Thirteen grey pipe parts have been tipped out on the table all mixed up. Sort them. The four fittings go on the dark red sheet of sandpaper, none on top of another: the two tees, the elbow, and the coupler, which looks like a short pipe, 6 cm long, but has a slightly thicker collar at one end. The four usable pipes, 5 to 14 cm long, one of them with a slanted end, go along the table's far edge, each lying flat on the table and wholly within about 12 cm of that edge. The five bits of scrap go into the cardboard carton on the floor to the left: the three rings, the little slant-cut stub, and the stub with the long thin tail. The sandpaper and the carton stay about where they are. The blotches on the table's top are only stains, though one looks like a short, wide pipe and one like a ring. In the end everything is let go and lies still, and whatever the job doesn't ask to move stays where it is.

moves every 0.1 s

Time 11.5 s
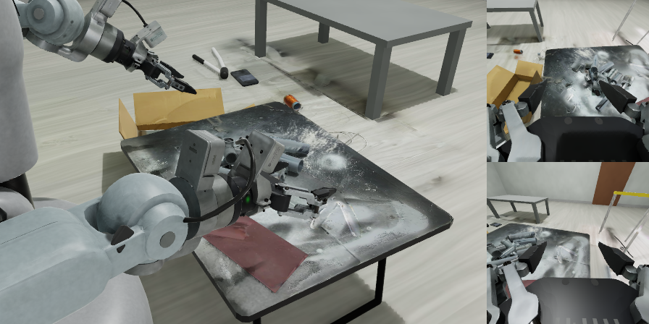C533 R525607400573526563566499425093e406582289 L472606487574559533540501408093e326570475

L507500496500501504500
L514501491500503507500
L526498486500505509500e551500547
L530500483500506513500e570478574
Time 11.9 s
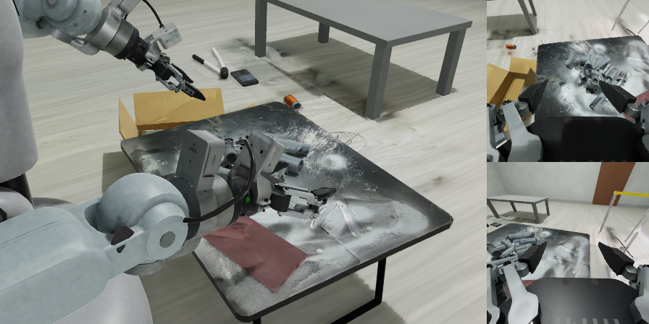C533 R525607400573526563566499425093e406582289 L479608481567569528535503407092e339572484

L519497494502505508500
L520498492501506508500
L525504485500507513500e566475541
L522497493502504507500
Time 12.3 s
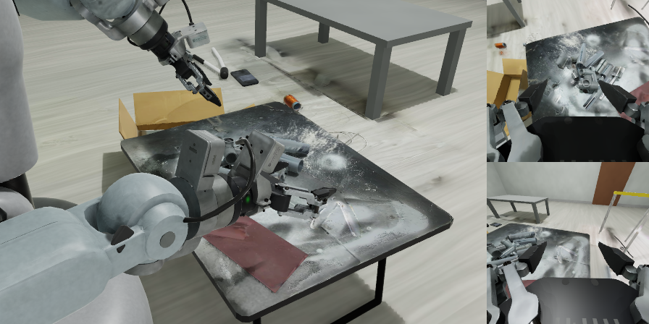C533 R525607400573526563566499425093e406582289 L488608476559577523527508404092e363562502

L521499494501504508500
L525503485498507512500e561466525
L523497494501505507500e545468519
L518499498501503506500
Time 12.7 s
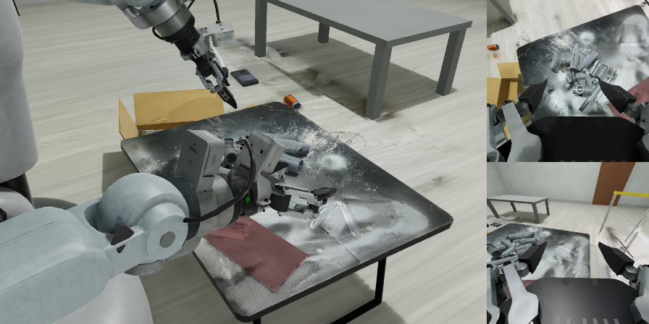C533 R525607400573526563566499425093e406582289 L496609471550585518518510402092e382552510

L516503490499505508500
L519499493500505507500e539465509
L514500498500503505500e529469507
L512500498500502504500
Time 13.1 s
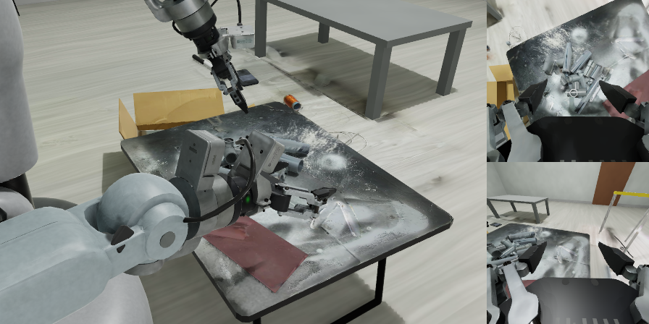C533 R525607400573526563566499425093e406582289 L502609468543589513512509401092e394541513

L509501497500502504500
L509500497500502503500e518478502
L507500498500502503500e515477502
L507500499500502503500
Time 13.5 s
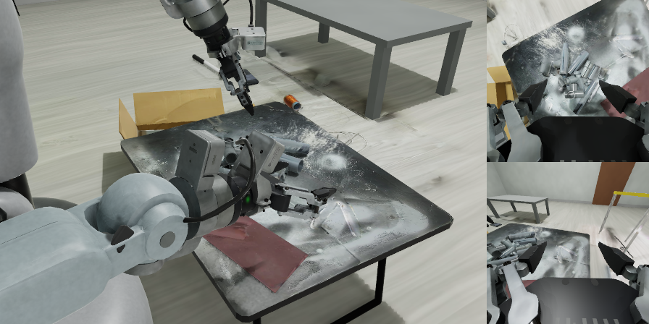C533 R525607400573526563566499425093e406582289 L505610466539591512508509401092e401534513

L507500498500502503500
L506500498500502503500
L505500499
L502500501
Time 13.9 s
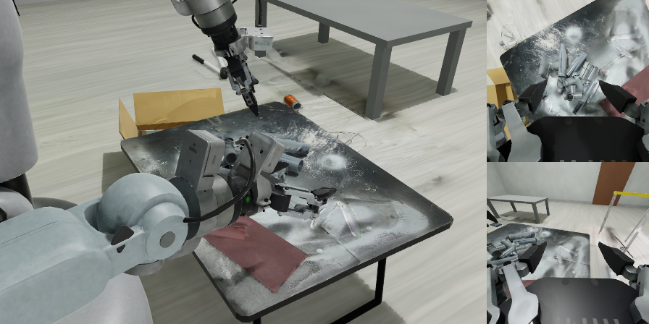C533 R525607400573526563566499425093e406582289 L507610465537592511506509401092e405530512

Le502491501
Le502491501
hold
hold
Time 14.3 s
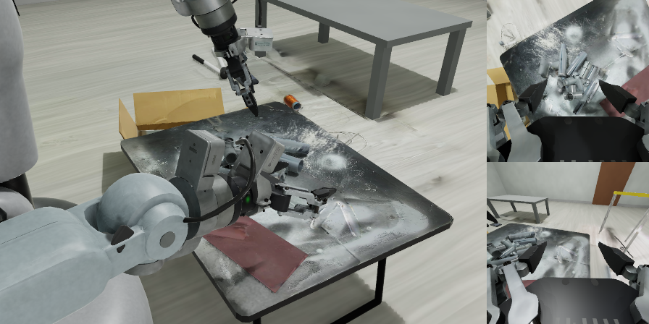C533 R525607400573526563566499425093e406582289 L507610465536593511506509401092e406528513

hold
hold
hold
hold
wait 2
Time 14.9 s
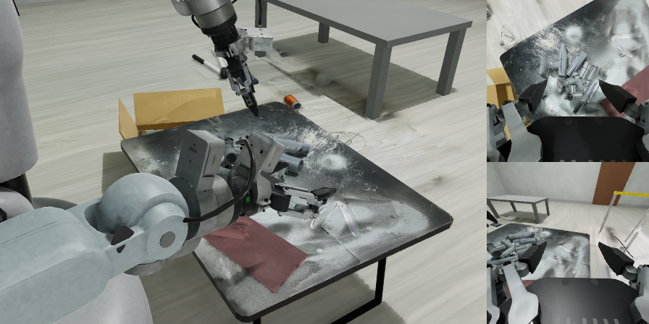C533 R525607400573526563566499425093e406582289 L507610465537592511505509401092e406526513

L497503500499504501460
L493506501499507503460
L488508507499511505460e503443500
L487510507499515505479e506432495
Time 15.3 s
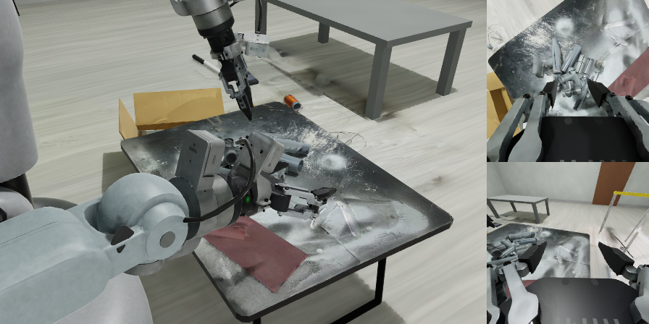C533 R525607400573526563566499425093e406582289 L504612463533594502491505401050e407513513

L486510511500515505491
L484512509499515505500
L484512508498515505500e503470492
L484512508498516505500e502477494
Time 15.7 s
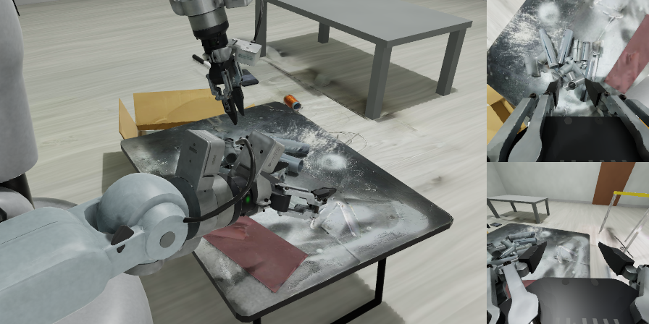C533 R525607400573526563566499425093e406582289 L497617464526596491467500406045e408498510

L486511508497516503500
L486511507496515503500
L488512505496514502500e507489494
L491514504496514502500e514486490
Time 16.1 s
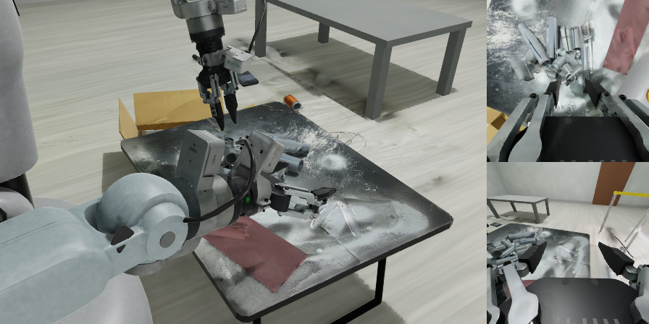C533 R525607400573526563566499425093e406582289 L491622464519596479445493416045e409495509

L495520504499509502500
L500525503
L500522497
L501517498e519497490
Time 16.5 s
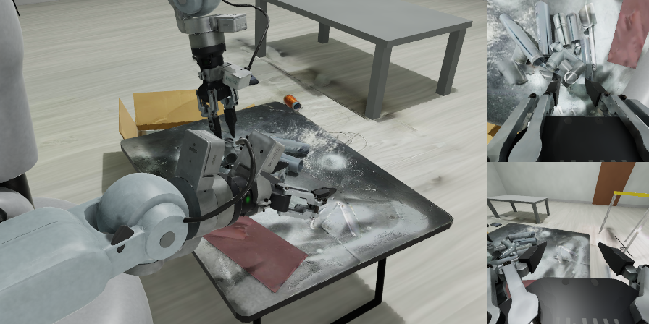C533 R525607400573526563566499425093e406582289 L490630463517596478442492419045e415496507

L502508500500500499463e517489488
L500502504501500500463
L500500503501499500473
L500500500500500500485
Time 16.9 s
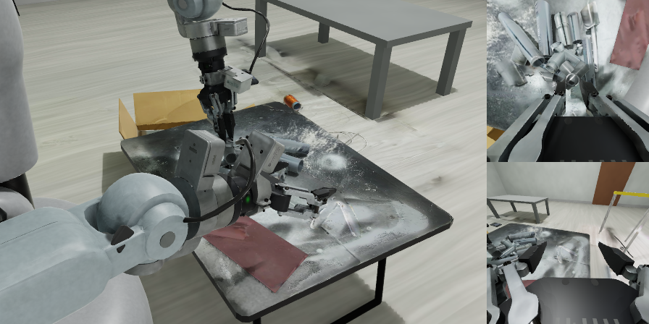C533 R525607400573526563566499425093e406582289 L491631464518596478442492419024e419493504

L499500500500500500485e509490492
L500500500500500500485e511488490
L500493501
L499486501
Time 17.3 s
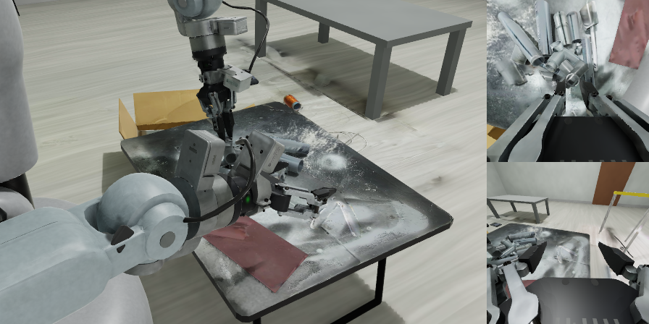C533 R525607400573526563566499425093e406582289 L491630464517596478442492419024e420489502

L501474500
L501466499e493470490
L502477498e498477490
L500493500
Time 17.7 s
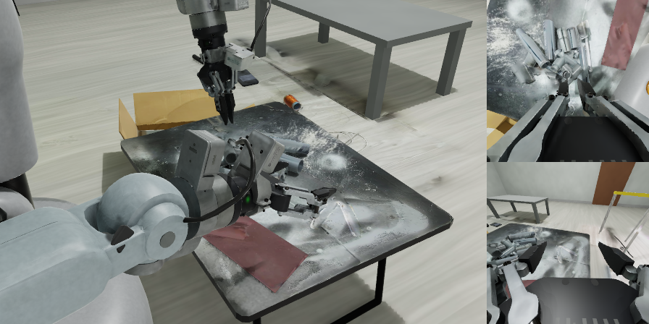C533 R525607400573526563566499425093e406582289 L491620464518596478442493419013e417482500

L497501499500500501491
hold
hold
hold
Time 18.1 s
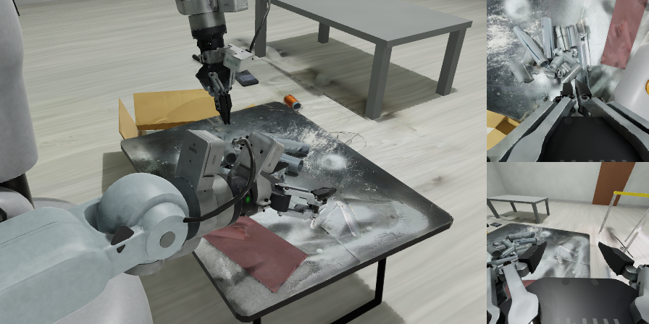C533 R525607400573526563566499425093e406582289 L491620464517596478442492419007e417482500

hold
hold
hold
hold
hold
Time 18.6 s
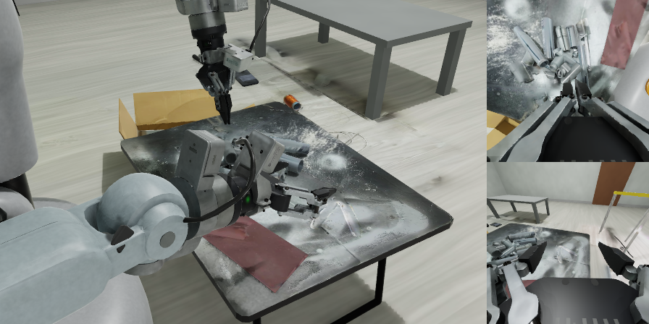C533 R525607400573526563566499425093e406582289 L491620464517596478442492419007e418481500

L500500501499496500537
L500501502498491500537
L499502504497486501528
L499502503496483501511e497498501
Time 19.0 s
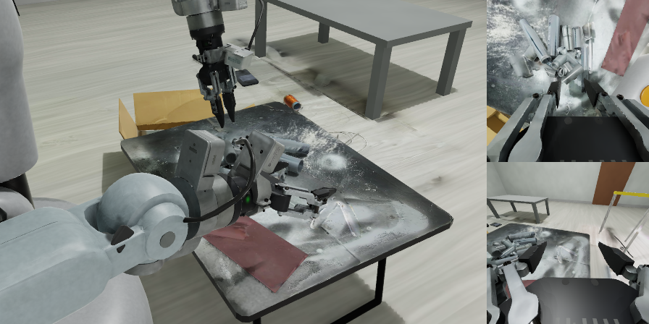C533 R525607400573526563566499425093e406582289 L491620465520595478456489411042e416482501

L499501503496483501500e497497500
L498502505497483501500
L499502505496483501500
L499502503495483501500
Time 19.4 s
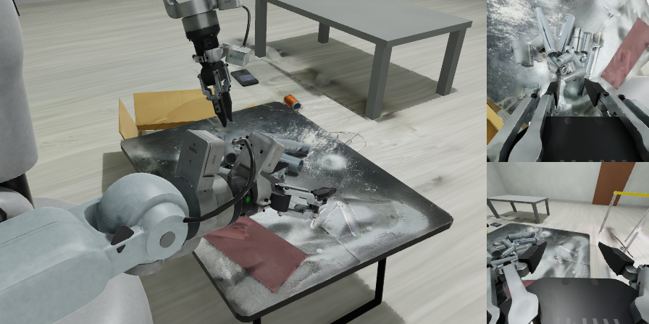C533 R525607400573526563566499425093e406582289 L492621468525594478480483404044e413482503

L500501503495483500500
L499501503494483500500e493501504
L499502503494483501500e494501503
L499502505495483501500
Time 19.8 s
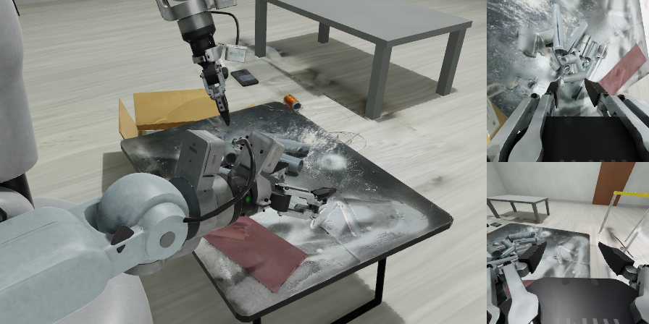C533 R525607400573526563566499425093e406582289 L492621470530593477505475403044e410484505

L499501504494483501500
L499502502494484501500
L500502503494484501500
L499502503493483501500
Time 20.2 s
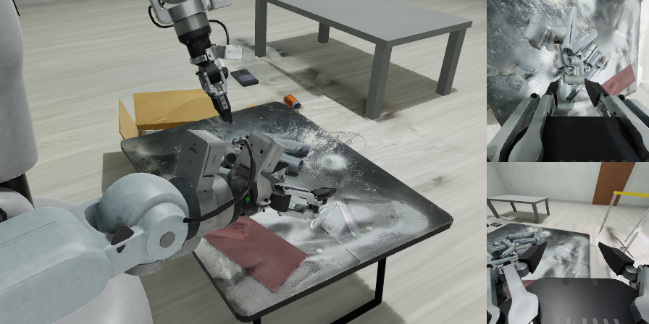C533 R525607400573526563566499425093e406582289 L492622472535591477530466411044e405487507

L500501503493483501500e480517512
L500501503493484501500e478521514
L500501501493485500500
L500501502493486500500
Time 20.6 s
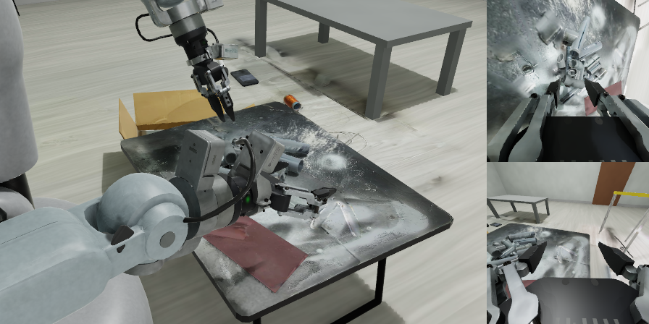C533 R525607400573526563566499425093e406582289 L493622474539589477550458424044e398492511

L499501500496493501500
Le493509504
Le494508504
hold
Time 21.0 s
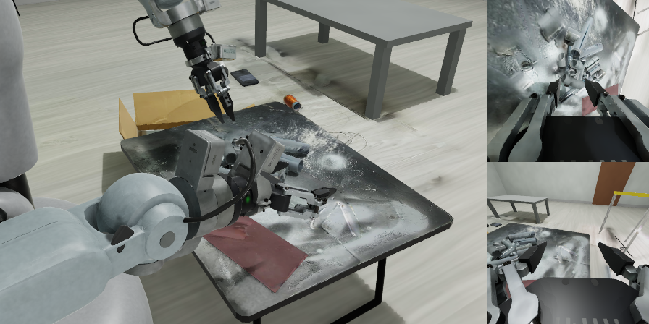C533 R525607400573526563566499425093e406582289 L492622474539589476553457427044e396495513

hold
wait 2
L505510497500497499500
L509520494500493499500
L508525491499496500500e508530505
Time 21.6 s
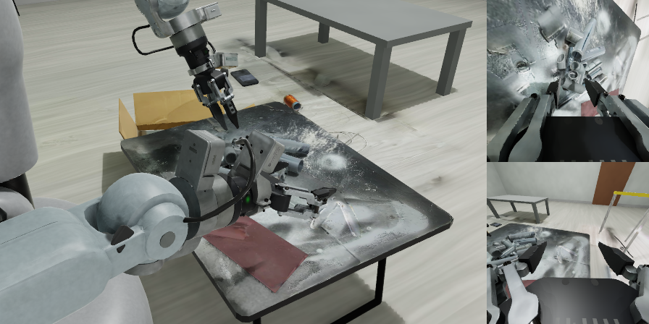C533 R525607400573526563566499425093e406582289 L495627473541588478556457429044e399499513

L509523492e505533505
L509518497
L508513497
L506505499500500500464e497516502
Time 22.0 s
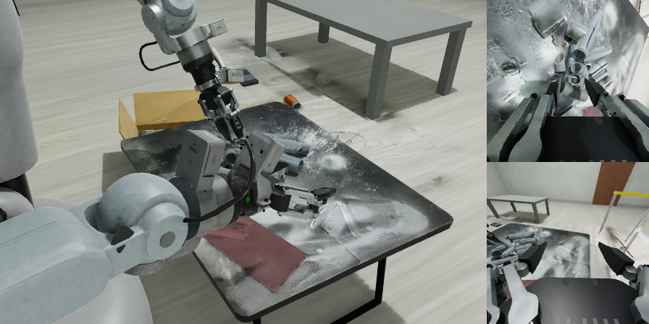C533 R525607400573526563566499425093e406582289 L497634471541588478556456430039e401507514

L502501500500500500464e490516504
L501499501500499500473
L500500499500500500485
L500499499500500500485
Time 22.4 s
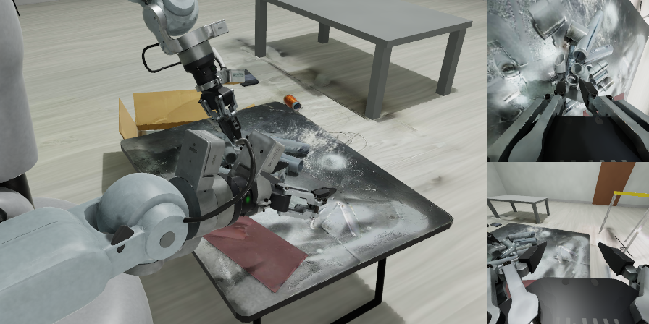C533 R525607400573526563566499425093e406582289 L498634472541589478557457430023e399511515

L500499499500500500485e491511503
L500492499e486511504
L500486499
L501474499
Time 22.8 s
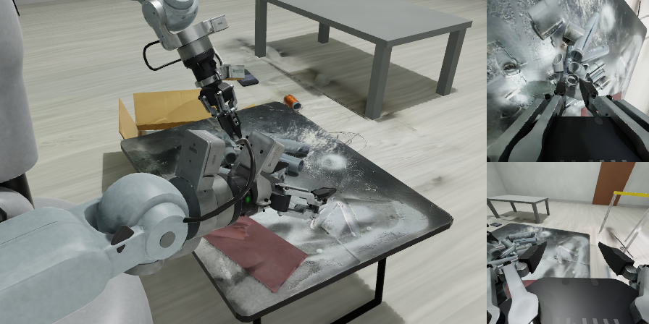C533 R525607400573526563566499425093e406582289 L497630471541589478557457430023e395513516

L501465500
L502476500e484502503
L501492500e490509502
L498501500
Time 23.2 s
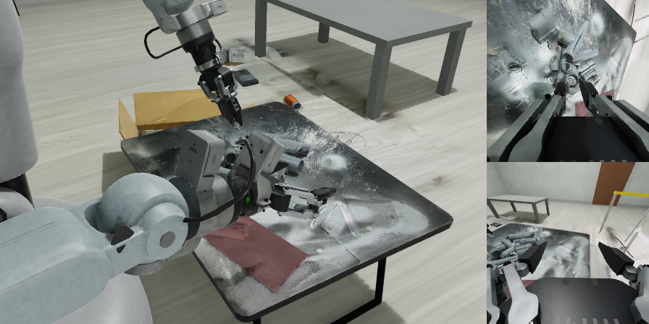C533 R525607400573526563566499425093e406582289 L498623471541588478557456430023e391512516

hold
hold
hold
hold
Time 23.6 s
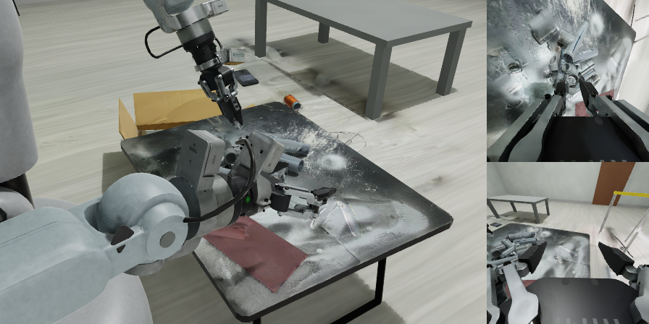C533 R525607400573526563566499425093e406582289 L498623471541589478557457430023e391512516

hold
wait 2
L492504512501500500490
L485508525503500501490
L488507519
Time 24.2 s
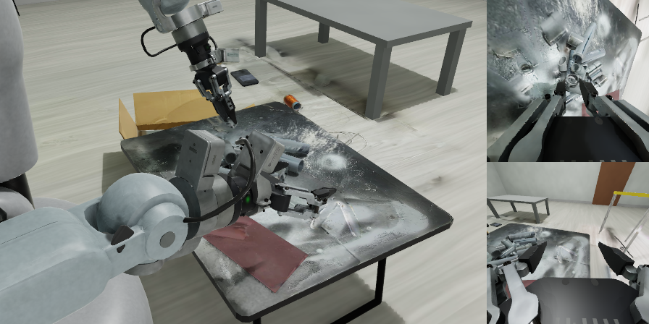C533 R525607400573526563566499425093e407582288 L494625477540589480557459429023e387513517

L490505519502500501490e485509501
Re506498494 L486506526503501501490e480510502
Re507497493 L483510534504499502490
L490506522503499501490
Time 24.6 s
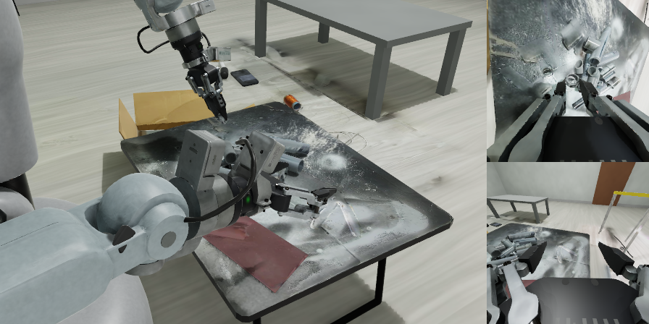C533 R525607400573526563566499425093e408582287 L489627486539591484557463427023e380515517

R500501503499500503460 L488506521503500501490
R500502506498500505460 L484508527503500501490
R500498508498500505464 L482509534504499501490
R500498505499500504483 L488506523
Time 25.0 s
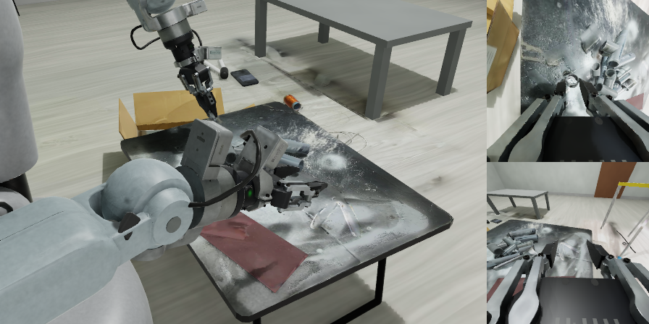C533 R525608402571533563566501425052e410584289 L482630496537592488557467425023e375515517

R501498508499501506494 L489506521502500501490
R501502510497501509500 L485508527503501502490
R501498514497500509500e526514508 L481509535504500502490
R501497509498500506500e525507500 L488506524
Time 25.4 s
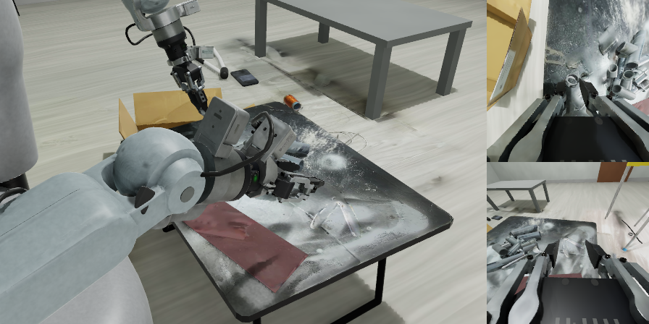C533 R525610406566544560565507424049e417588292 L476633506535593491557471423023e371515517

R500497510497500505500 L489506523503499501490
R499502511496501509500 L485508527504500502490
R500499515497501510500e579492476 L481510532504500502490
R502499509496499504500e566487476 L487506523
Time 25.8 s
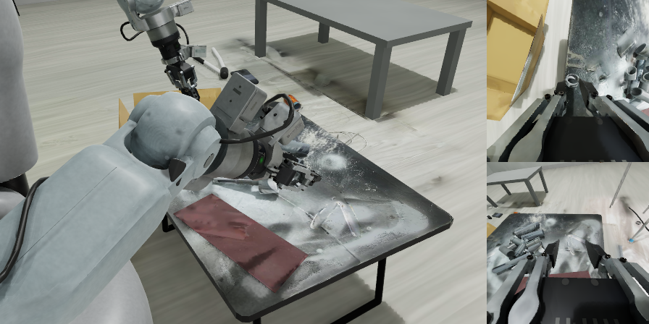C533 R525610410561555557562512422049e436589290 L471636516534594496557476421023e368515516

R501501509495499504500 L487507523502499501490
R499505512496500509500 L484509527503500502490
R502502513495500509500e567487503 L480511533504500502490
R503502507495501505500e548488502 L487508522
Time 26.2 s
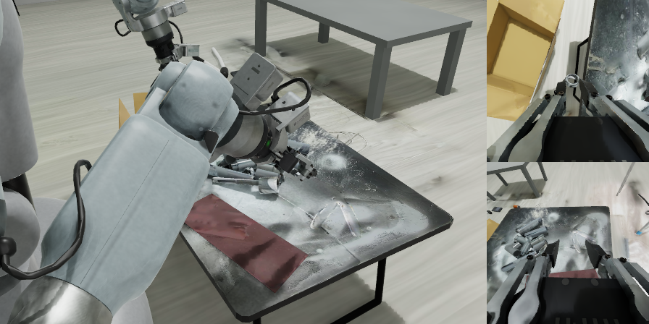C533 R524611415554564554560516422049e458585290 L465639526532595500557480420023e365516516

R504502507496501505500 L487510522503499502490
R500507510495501509500 L485513526504500502490
R503505512495502509500e542495521 L481516531504500502490
R504503508496501505500e534490512 L487511521
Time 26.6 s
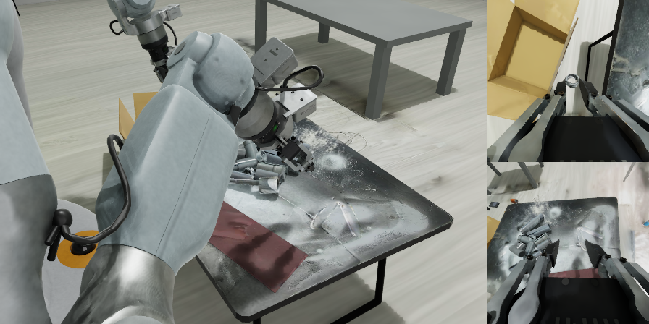C533 R523612420546573550557519420049e472585297 L459644536530595504557485419023e365517516

R505504507496502505500 L488512522503499502490
R502507509495503509500 L487516525504500502490e510499502
R502506514495503510500e531496528 L483520529504500502490e512500502
R504504508496502506500e532486513 L488513522503500502490
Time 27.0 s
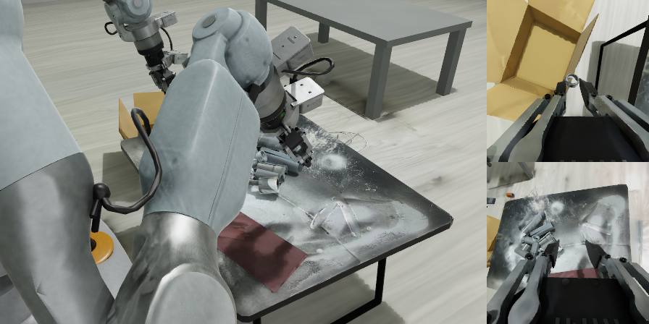C533 R523614426538580546552522418049e481585307 L454650545527596508557490418023e368517516

R505504506495502505500 L490515521504500502490
R502508509494503509500 L490521522504501502490
R502507515495504510500e528489528 L485526526504500502490
R504505508496503506500e528482513 L489517520504500501490
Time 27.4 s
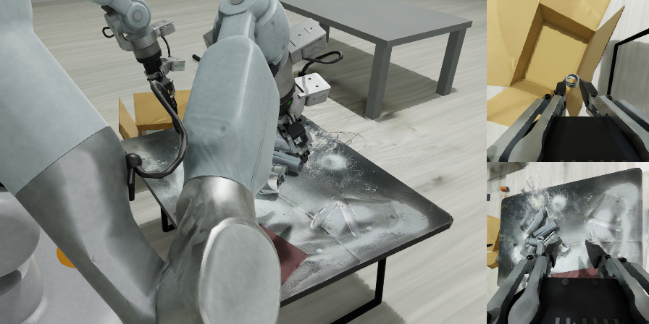C533 R522615432529587541546524415049e490582316 L450658553525596513556496417023e373520517

R506506507495503505500 L490518518504500502490
R503509511494504508500 L492524519504501502490
R502508517494505510500e524485529 L489529522504501503490
R504506509496504506500e525478514 L490520518503500502490
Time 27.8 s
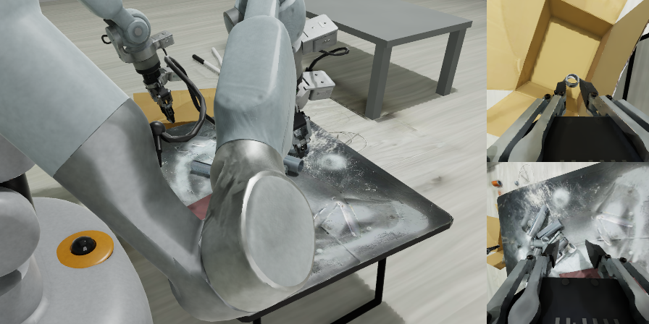C533 R522617439521591535539525411049e498577326 L446668559523596517555501417023e379525517

R507506508495504505500 L493520516504500502490
R502510513494505508500 L494527518505500502490
R503509519494506509500e522478529 L492532517504500502490
R505508509495505505500e519477516 L493521514503500501490
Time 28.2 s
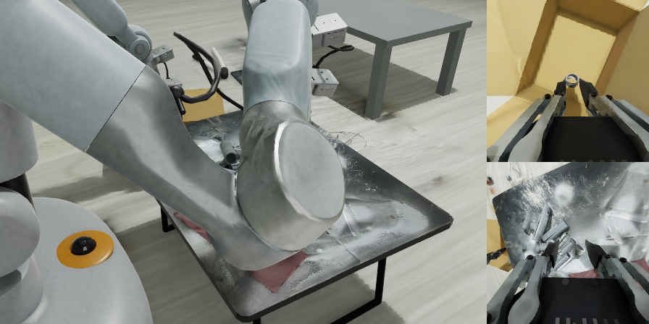C533 R522619447513595529531524408049e505571336 L443678565520595522555507417023e385533516

R507508512496505505500 L495521514504500502490
R503511519495507507500 L498528514504500502490
R503511524494508508500 L498534513504501502490
R502508514496505506500e512479521 L497521513503500501490
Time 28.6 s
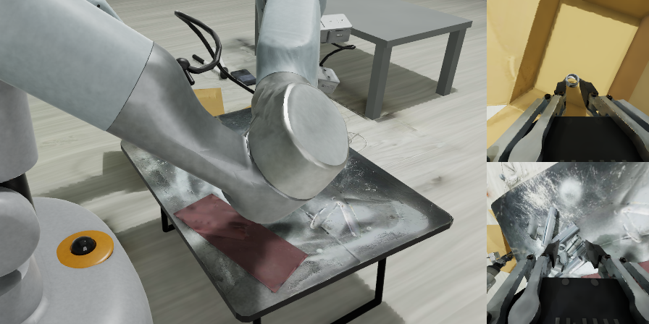C533 R521621457505597524522523405049e508567349 L442690569518595526554512417023e392543512

R506509514496507504500e511479520 L498520512503500501490
R507511519495509504500 L500523512504500501490
R502511523496508505500 L500526507503501501490e509532485
R503509515497506504500e504484521 L500518508503500500490e505525488
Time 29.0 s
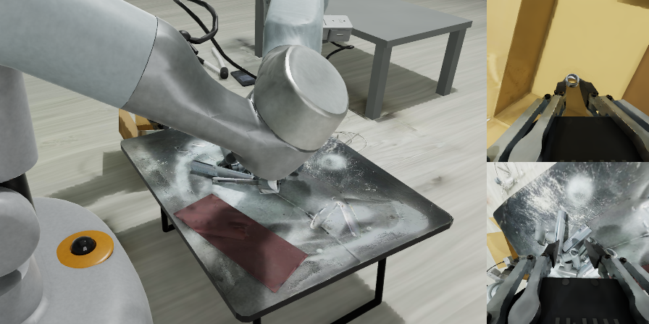C533 R521624467501598521512520403049e509562360 L441699571517594529553516417023e396553508

R504508510498506503500e507481514 L499510509
R507506507497505501500 L501506506
R503506507498504501500 L502504504
R503505505498504501500 L501503503
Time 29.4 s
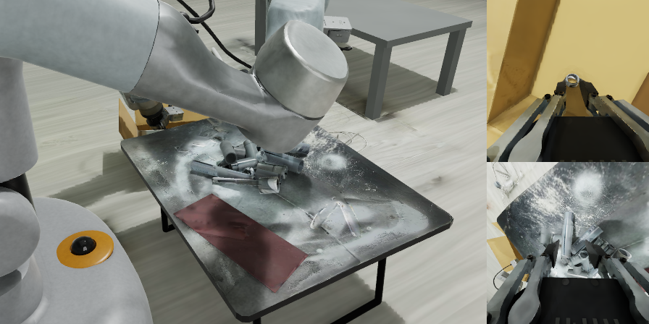C533 R522626472500598520506520402049e510557366 L441702573516594530553517417023e397558505

R504505502498503501500e504488506 L502503502
R503504502499503501500e505487504 L502503501
R506504500498503500500 L502502501
R503505500498503500500 L501502501
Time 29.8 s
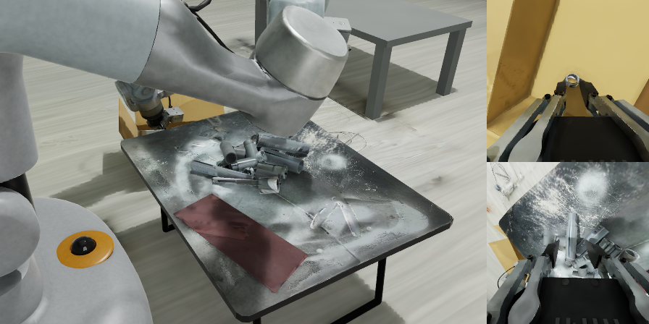C533 R522627475500598519502519402049e510554369 L441703573516594530554517417023e398560504

R503504502 L502503501
R503503499 L502502500
R503502496 L502500501
R503502494 L502499501
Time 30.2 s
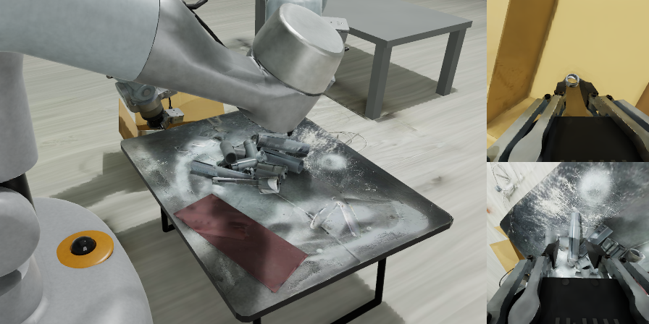C533 R522627477500598519501519402049e509554370 L441704574516594530553517417023e398561503

R503502494
R503502494
R503501496
R502501497
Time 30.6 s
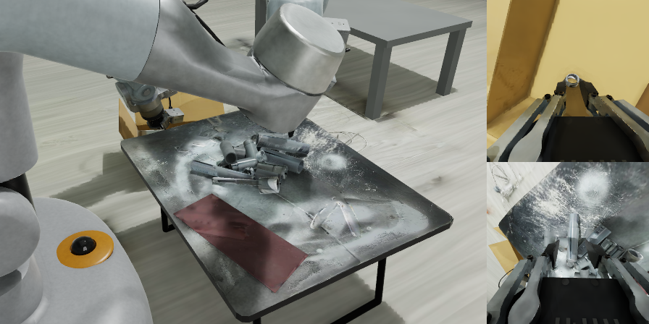C533 R523627476500598519501519402049e510554370 L441704574517594530554517417023e398561503

R501501498
hold
hold
hold
hold
